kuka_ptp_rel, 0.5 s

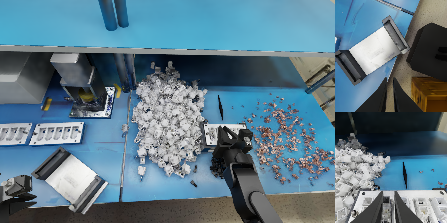R joints -31 29 36 -66 -45 -17 4, 632 -310 79, 97 -2 -25, -4 -100 -4, 16. L joints 56 -47 -65 88 67 -34 -68, 452 205 133, 11 -32 -94, -94 -34 0, 9. Camera 432 -68 553, 50 -10 -86, -7 -99 8

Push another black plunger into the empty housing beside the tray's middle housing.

R: PTP_REL {A1 0.15, A2 -0.26, A3 0.32, A4 -0.09, A5 0.11, A6 -0.44, A7 -0.07}
R: GRIP(15.3)
